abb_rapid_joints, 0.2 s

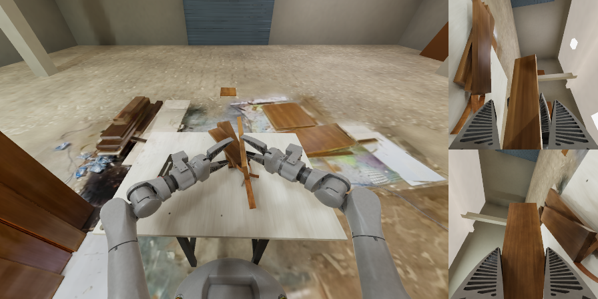R joints -57 -6 14 -106 92 -58 -7, 577 -60 182, 72 69 -11, 6 -22 -97, 84. L joints 57 -14 -24 -110 -85 75 11, 537 14 186, 67 -73 -8, -2 -13 99, 112. Base. Camera 55 24 629, 75 1 -67, 0 -100 -1
T_ROB_R: MoveAbsJ [-57.2,-5.9,14.5,-105.7,92.0,-58.2,-7.0], vmax, fine, tool0;
T_ROB_R: g_MoveTo 83.8;
T_ROB_L: MoveAbsJ [57.3,-13.7,-24.2,-109.9,-85.4,75.2,11.2], vmax, fine, tool0;
T_ROB_L: g_MoveTo 111.7;
Set_base [0.0,0.0,0.0];

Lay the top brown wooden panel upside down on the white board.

T_ROB_R: MoveAbsJ [-61.6,-2.4,16.6,-106.5,96.9,-57.7,-6.9], vmax, fine, tool0;
T_ROB_R: g_MoveTo 43.7;
T_ROB_L: MoveAbsJ [54.4,-10.5,-18.6,-101.2,-87.6,69.3,8.3], vmax, fine, tool0;
